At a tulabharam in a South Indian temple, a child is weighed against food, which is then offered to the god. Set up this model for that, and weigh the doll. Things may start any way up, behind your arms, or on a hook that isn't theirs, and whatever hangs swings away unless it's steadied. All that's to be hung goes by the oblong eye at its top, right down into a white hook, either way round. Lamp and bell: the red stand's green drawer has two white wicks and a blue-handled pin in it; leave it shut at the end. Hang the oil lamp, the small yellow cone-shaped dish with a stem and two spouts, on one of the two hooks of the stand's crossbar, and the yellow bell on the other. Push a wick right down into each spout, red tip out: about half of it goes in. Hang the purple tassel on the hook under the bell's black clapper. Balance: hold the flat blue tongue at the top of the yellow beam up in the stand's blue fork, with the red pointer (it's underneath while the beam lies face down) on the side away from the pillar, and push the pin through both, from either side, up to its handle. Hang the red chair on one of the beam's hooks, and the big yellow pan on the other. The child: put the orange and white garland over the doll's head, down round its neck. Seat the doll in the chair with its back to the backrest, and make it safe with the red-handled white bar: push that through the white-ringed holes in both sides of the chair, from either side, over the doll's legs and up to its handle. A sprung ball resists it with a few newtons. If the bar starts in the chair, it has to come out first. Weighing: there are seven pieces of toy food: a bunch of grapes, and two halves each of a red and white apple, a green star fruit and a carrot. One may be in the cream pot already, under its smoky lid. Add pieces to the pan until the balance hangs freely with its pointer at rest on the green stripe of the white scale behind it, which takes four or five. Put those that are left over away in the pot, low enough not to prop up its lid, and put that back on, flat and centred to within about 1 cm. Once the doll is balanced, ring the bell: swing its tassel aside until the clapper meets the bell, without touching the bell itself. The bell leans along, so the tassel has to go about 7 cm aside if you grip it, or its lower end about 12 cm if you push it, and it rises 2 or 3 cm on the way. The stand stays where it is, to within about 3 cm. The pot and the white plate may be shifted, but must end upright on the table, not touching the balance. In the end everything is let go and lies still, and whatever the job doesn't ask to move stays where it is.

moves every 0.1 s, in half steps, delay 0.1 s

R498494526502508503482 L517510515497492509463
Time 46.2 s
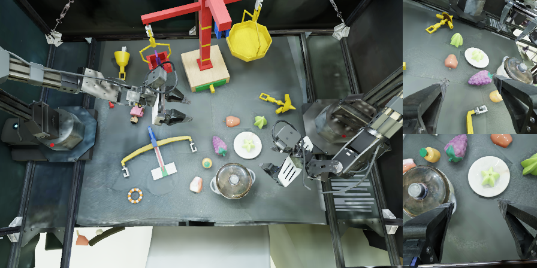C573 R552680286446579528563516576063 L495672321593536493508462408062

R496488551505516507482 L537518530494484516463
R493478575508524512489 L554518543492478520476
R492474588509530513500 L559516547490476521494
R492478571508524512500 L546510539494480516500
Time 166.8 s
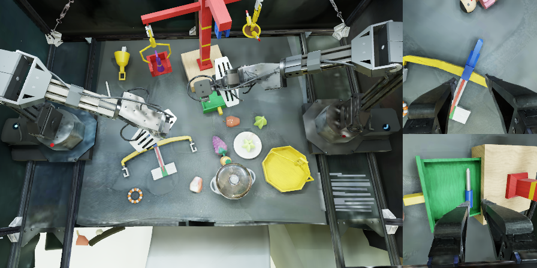C573 R516691353472590533473459587015 L462693305474594520572505569039

R486514500504500492500 L499504503522532504500
R483504497 L498502501527536504500
R481498496 L497504499528538502500
R481496496 L497502499527538504500
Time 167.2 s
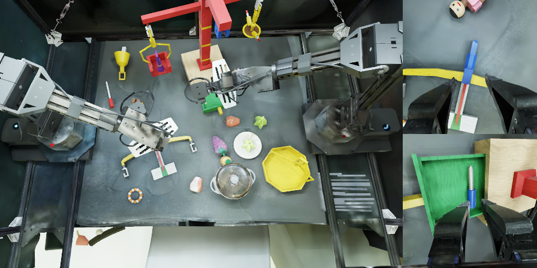C573 R516693353476591535473460587015 L462694304477590536583499555039

R483496497 L497502502521530503500
R482496495 L498500501518526502500
R488498496 L497498502521526503500
R491498497 L499498498521528503500
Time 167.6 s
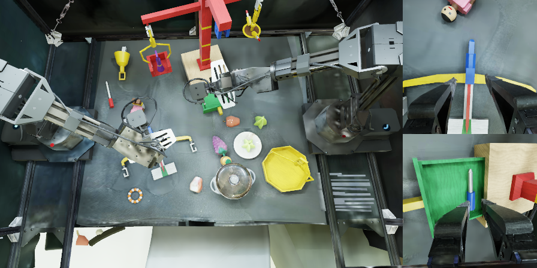C573 R515693353475590535472459587015 L461695303482585549591495542039

R494500499 L500498500516522501500
L501498504508512502500
L500498510504506499500
L502496511
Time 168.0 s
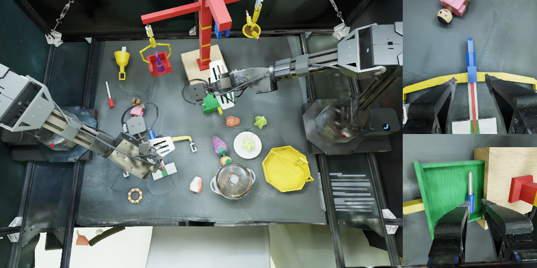C573 R514693353475590535471458586015 L460695301486583555594494534039

L504496509
L503494508
L503494505
L502494503
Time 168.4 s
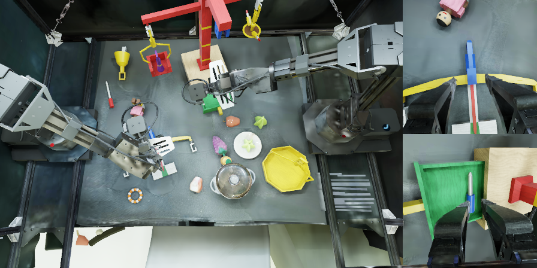C573 R514693353475590535471458586015 L460695302486582556594493533039

L503496501
L501496502
hold
hold
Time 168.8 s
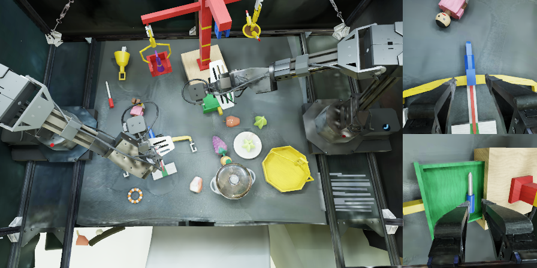C573 R514693353475590535471458586015 L460695302487582556594493533039

hold
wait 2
R511508505496500501506
R520514511494500502506
R522514511494502502500
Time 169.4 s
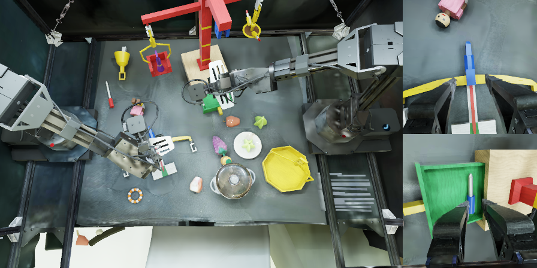C573 R514694352473590533470459586020 L460695302487582556594493533039

R526512516493504500500
R526510514493504500500
R525508515494504502500
R522506511
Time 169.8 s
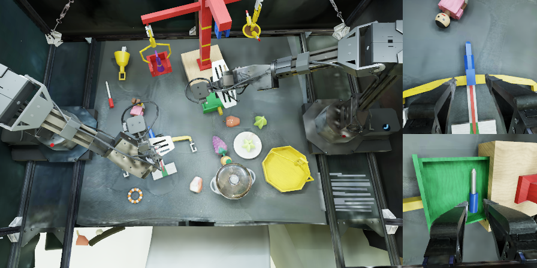C573 R517696354474592530471462588020 L460695302487582556594493533039

R520504511
R517502508496502501500
R520502511
R522502511496504501500
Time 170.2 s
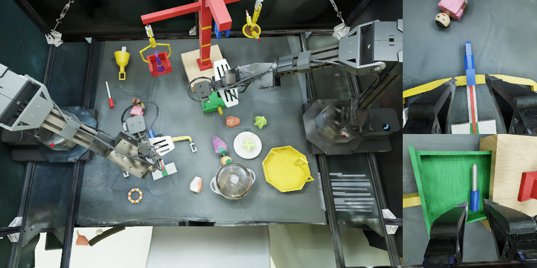C573 R518697355473592529470464588020 L460695302487582556594493533039

R521504510
R517500508
R513498505
R512498507
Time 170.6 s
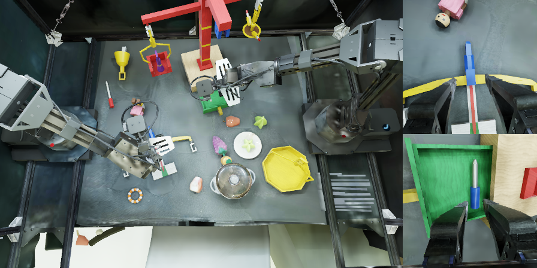C573 R519698355473592528471465589020 L460695302487582556594493533039

R511498505
R512498504
R509498503
R507498503
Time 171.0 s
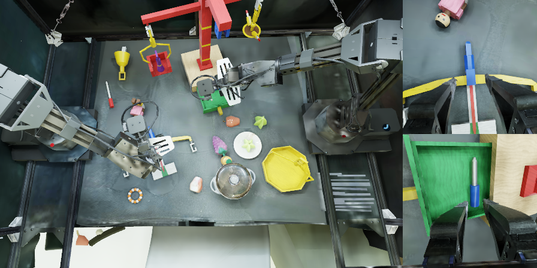C573 R520698356473592528471465589020 L460695302487582556594493533039

R504500502
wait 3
R498508504
R493516505
R493524507
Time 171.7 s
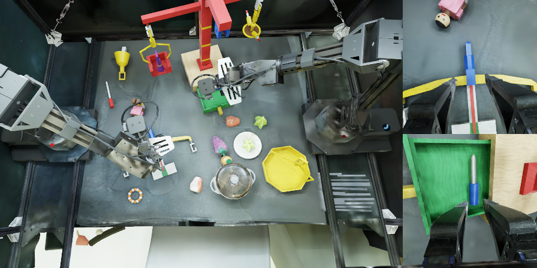C573 R520698356473592528472465589020 L460695302487582556594493533039

R496532508499502498500
R496532508
R494528509
R493520505
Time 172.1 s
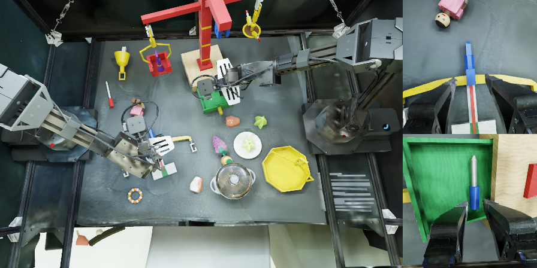C573 R520702357473592528472465589020 L460695302487582556594493533039

R494512502
R494506495
R497506488497500499500
R497508485
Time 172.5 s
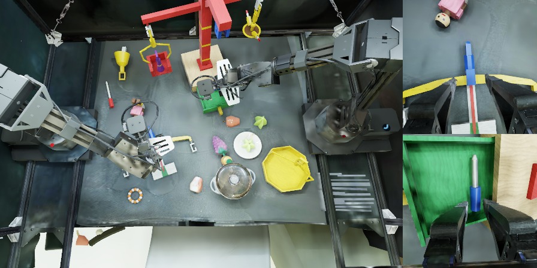C573 R520702358474592528473465590020 L460695302487582556594493533039

R500508486
R497506485489496505500
R499508484478494510500
R499506488470496513500
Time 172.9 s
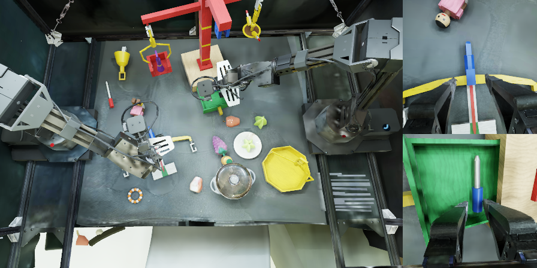C573 R519703355471593521470470591020 L460695302487582556594493533039

R500504493466502514500
R499506488466502514500
R500506486466502514500
R499504488467502515500
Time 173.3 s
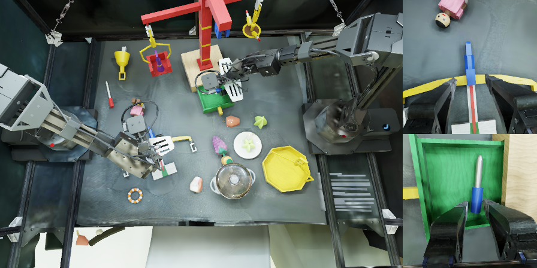C573 R520704354464593503469485594020 L460695302487582556594493533039

R501506487466502514500
R500506490466502511500
R499508488470502509500
R500510490481502504500
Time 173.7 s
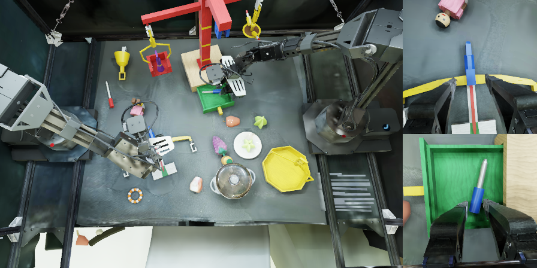C573 R520703353456589487469499595020 L460695302487582556594493533039

R500510493490502500500
R500510493
R499510496
R498510494496500498480
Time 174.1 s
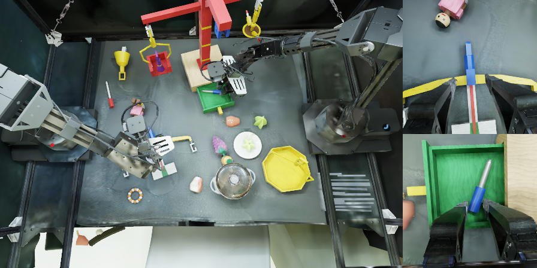C573 R520703353455588485470501595020 L460695302487582556594493533039

R498510497497500499480
R498508497497500499487
R498506497499500498487
R499506496499498498487
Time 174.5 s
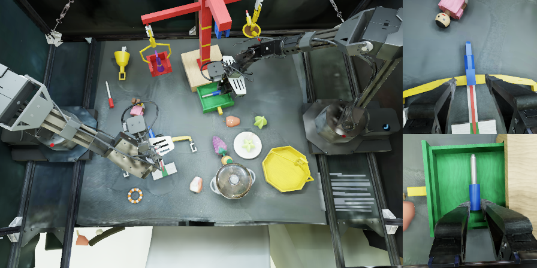C573 R520704353455588484471503596014 L460695302487582556594493533039

R501506497
R499506496
R501506494
R501506494
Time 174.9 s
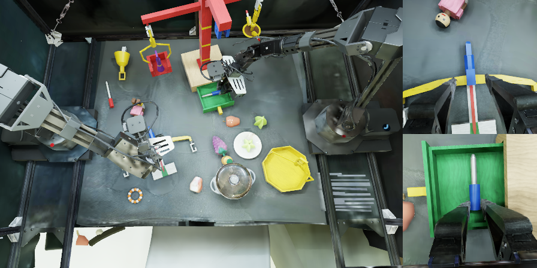C573 R520704353455588484471503596014 L460695302487582556594493533039

R501506494
R499506496
R501506494
R499506496
R501506494
R501506494
R501506494
R501506494
R501506494
R499506496
R501506494
R501506494 L498512508498500501500
R501506494 L494524516497498502500
R501506494 L491538523493498505500
R501506494 L491542526495500506500
R502506496 L489540520495500506500
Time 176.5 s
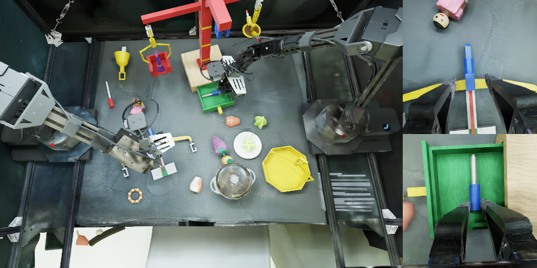C573 R520704353455588484471503596014 L460699306486583553594494534039

R499506496 L491534516496500505500
R502506496 L490532514497500507500
R501506497 L492530513497502507500
R502506496 L492526510
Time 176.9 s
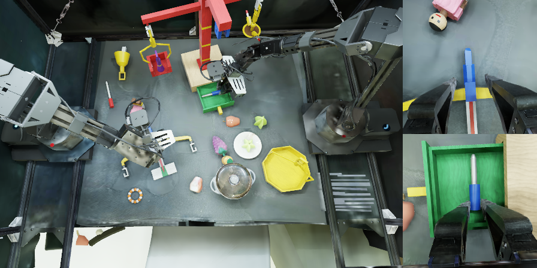C573 R520704353455588484471503596014 L459703308485584551594496534039

R501504494 L493520507
R501506494 L490520507
R503508493 L491520508498500504500
R501506494 L490524510
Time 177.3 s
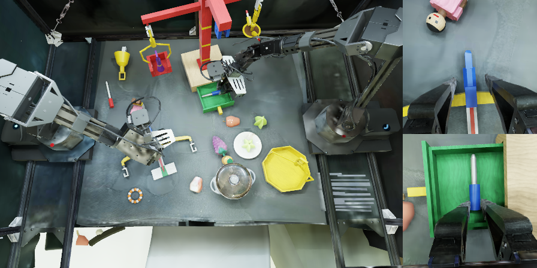C573 R520704353455588484471503596014 L459705309485585551594496534039

R502506496 L491520508
R501506494 L493516505
R501506494 L496510501
R501504494 L492508503
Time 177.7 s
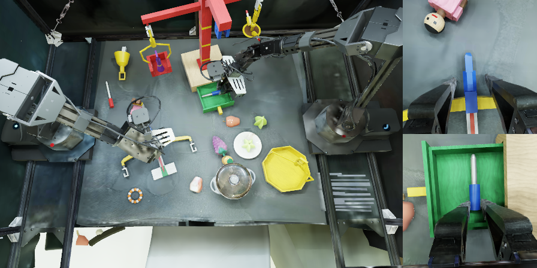C573 R520704353455588484471503596014 L459706310485585550594497534039

R501506494 L494508502
R501506494 L494508502501500504461
R499506496 L496508501501500504461
R501506494 L498504501499500503475
R501506494 L497504499499500503484
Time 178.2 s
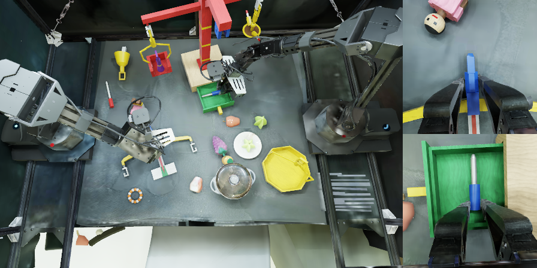C573 R520704353455588484471503596014 L458707310484585550594498534017

R501506494 L499504498499500503484
R501504497 L499504498499500503484
R502506496 L497504499
R503506493 L496504501
R501506494 L497504499
R503508493 L497504499
R502506496 L497504499
R501506494 L497504499
R502506496 L497504499
R502506496 L496504501
R501506494 L497504499
R501506494 L497504499
R499504496 L497504499
R501506494 L496504501
R501504494 L497504499
R501506494 L499504498
R503506493 L497504499
R501506494 L497504499
R501488497 L500486500
R497470499498500501490 L502468499
R499446498501498502490 L512442507506502501490
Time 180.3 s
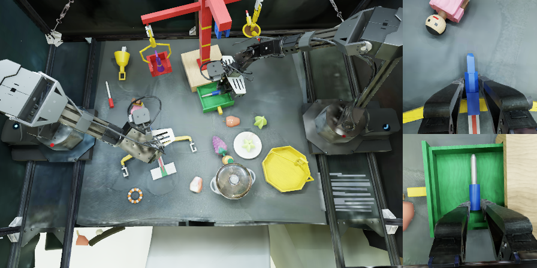C573 R520704353457588483470504595014 L457706311481584551594501533017

R495418496505496504490 L529420514510504500490
R499394491516488501490 L550414534521506503490
R505380482524480500490 L562416548532508507490
R514374481533474499490 L569420555540508512490
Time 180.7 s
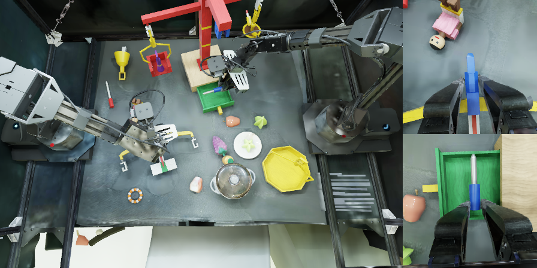C573 R521690351459590485466500594014 L462694316479577560595502530017

R521374485538476498490 L567426556543506514490
R527374496540482499490 L564426555545502513490
R529374504543486500490 L564424551544500511490
R531372510546490503490 L567422549544500508490
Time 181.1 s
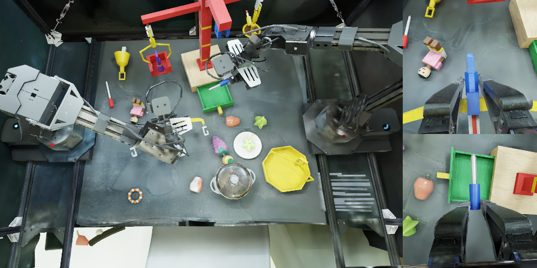C573 R527671350463593501455482587014 L472683326473556578596505529017

R535372515545494506490 L570422549546500507490
R535372520542502508490 L577418549547504504490
R532372522538506513490 L581416551547504504490
R532372522530508516490 L584414549546506503490
